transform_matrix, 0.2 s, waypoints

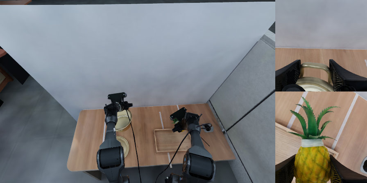R 308 -235 115, 26 -3 -96, 44 -88 15, 53. L 446 152 184, 62 -17 -77, -2 -98 20, 52. Camera -72 59 936, 65 -1 -76, -3 -100 -1
right matrix: 0.859 0.441 0.261 0.308 0.465 -0.885 -0.035 -0.235 0.216 0.151 -0.965 0.115; gripper: 0.053
left matrix: 0.787 -0.017 0.616 0.446 0.111 -0.979 -0.169 0.152 0.607 0.201 -0.769 0.184; gripper: 0.052

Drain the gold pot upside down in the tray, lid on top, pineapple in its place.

right matrix: 0.592 0.756 0.278 0.395 0.766 -0.635 0.096 -0.142 0.249 0.157 -0.956 0.128; gripper: 0.037
left matrix: 0.769 0.083 0.634 0.359 0.330 -0.901 -0.282 0.187 0.548 0.426 -0.720 0.232; gripper: 0.035
